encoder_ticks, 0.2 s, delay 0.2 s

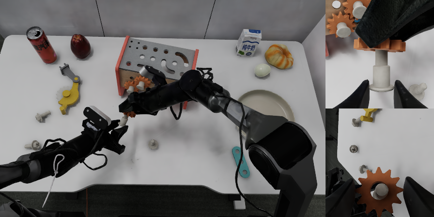R joints 37 117 -81 63 47 -19, 311 81 151, -4 78 -62, 21 -60 -77, 51. L joints -32 83 -20 16 -26 -18, 267 108 120, 62 -54 -57, -58 -80 14, 24. Camera -2 -5 851, 41 -1 -91, 3 -100 3
2463,3383,1125,2765,2587,1828,51,1679,2994,1824,2225,1748,1848,24

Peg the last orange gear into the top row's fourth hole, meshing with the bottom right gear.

2468,3381,1133,2761,2577,1833,9,1679,2994,1824,2225,1748,1848,0
